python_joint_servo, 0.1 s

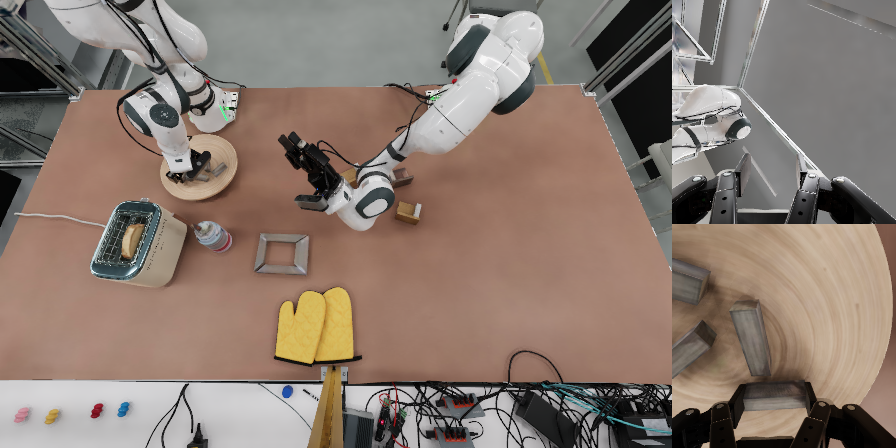R joints 4 -4 -8 -169 -58 154 -16, 284 -576 35, -1 -36 -93, 93 -34 12, 61. L joints -22 55 -24 -86 -111 72 48, 410 -95 406, -34 -58 74, 38 64 67, 49. Camera 828 28 931, -35 -1 -94, 0 100 -1
right.servo_j([0.062, -0.074, -0.145, -2.953, -1.019, 2.695, -0.283])
right.gripper.move(0.061)
left.servo_j([-0.386, 0.964, -0.419, -1.500, -1.940, 1.250, 0.837])
left.gripper.move(0.049)

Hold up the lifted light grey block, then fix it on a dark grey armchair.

right.servo_j([0.064, -0.092, -0.146, -2.961, -1.008, 2.687, -0.299])
right.gripper.move(0.021)
